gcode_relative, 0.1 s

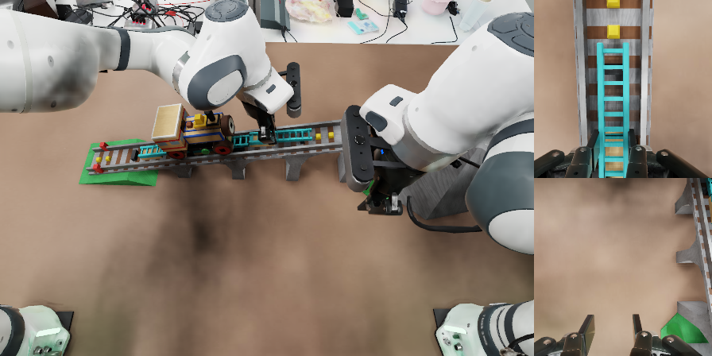R 229 -195 325, 1 13 -99, 100 -2 0, 42. L 454 -37 181, -1 -24 -97, -100 2 0, 31. Camera -1 -5 847, 45 -3 -89, 0 -100 3

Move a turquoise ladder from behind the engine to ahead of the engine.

T1 G91 G1 X0.0 Y0.0 Z0.0 A0.0 B0.0 C0.0 S42.3
T2 G91 G1 X0.0 Y0.0 Z0.0 A0.0 B0.0 C0.0 S0.0
